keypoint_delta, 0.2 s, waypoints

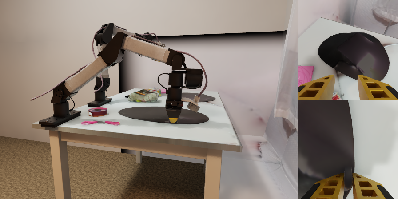R 97 226 765, -4 100 0, -12 0 -99, 9. L 97 -21 1415, 83 55 9, 12 -1 -99, 30. Camera 243, 0 18 98, 100 0 0

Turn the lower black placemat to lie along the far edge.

R454487490513500490496500515 L500501500501499497500499505
